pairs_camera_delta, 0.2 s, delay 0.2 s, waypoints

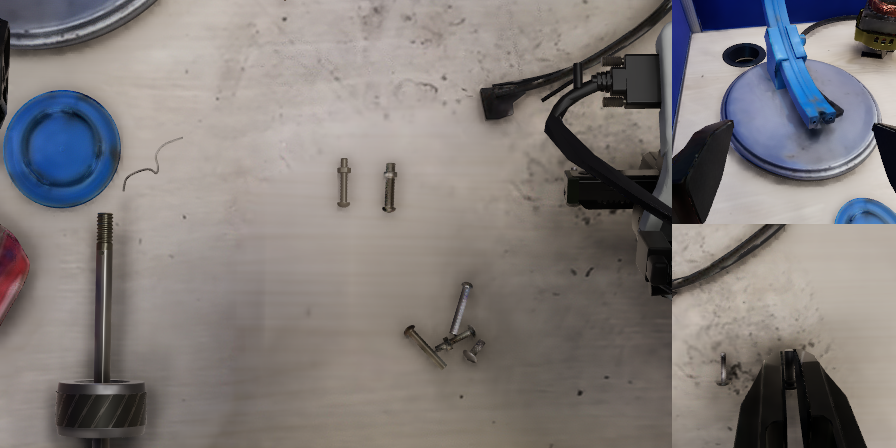R 162 -26 665, 2 -32 95, 100 2 -2, 4. L -196 -93 616, 27 -90 35, 96 26 -7, 82. Camera 694, -4 -5 -100

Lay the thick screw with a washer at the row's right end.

R: position x=+6 y=+1 z=+2 rotation rx=+0.3 ry=+1.7 rz=+0.6 grip=-4 | L: position x=+0 y=+0 z=+0 rotation rx=+0.0 ry=+0.0 rz=+0.0
